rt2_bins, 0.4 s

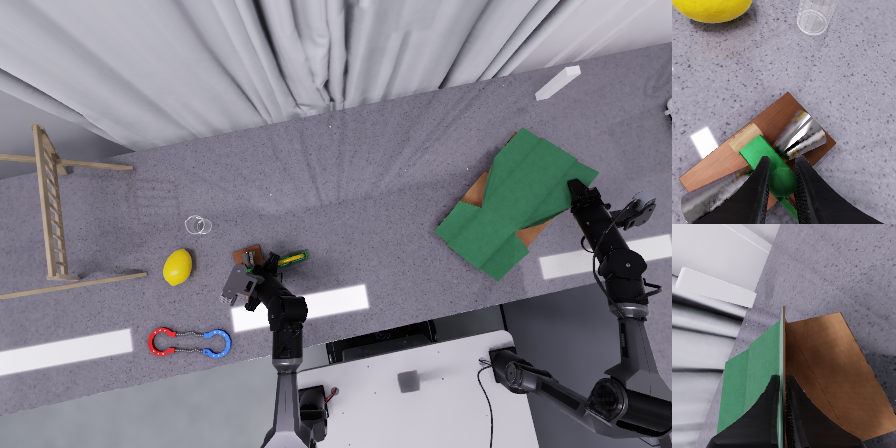R 464 -467 125, 87 -16 -47, -50 -37 -79, 3. L 417 348 75, 39 46 -80, 80 -59 5, 16. Camera 430 129 867, 8 -1 -100, -20 -98 0

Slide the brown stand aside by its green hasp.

0 156 163 127 138 113 161 255 129 128 128 129 128 129 255
